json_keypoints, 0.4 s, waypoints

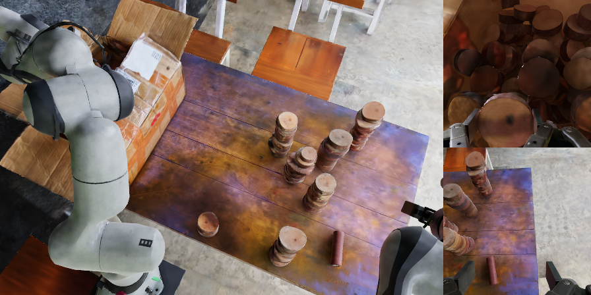R 350 -347 384, 46 2 -89, -2 -100 -3, 88. L 513 720 169, 34 -38 -86, -92 -33 -22, 68. Camera -108 -40 1269, 43 19 -88, 41 -91 0
{"right": {"points": [294.6, -349.2, 490.1, 350.9, -293.4, 385.1, 349.0, -401.1, 382.1]}, "left": {"points": [471.5, 766.5, 271.8, 472.3, 705.6, 159.4, 553.1, 735.1, 178.5]}}

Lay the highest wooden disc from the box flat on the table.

{"left": {"points": [471.5, 766.9, 282.3, 489.9, 712.9, 174.1, 533.5, 728.6, 184.0]}}
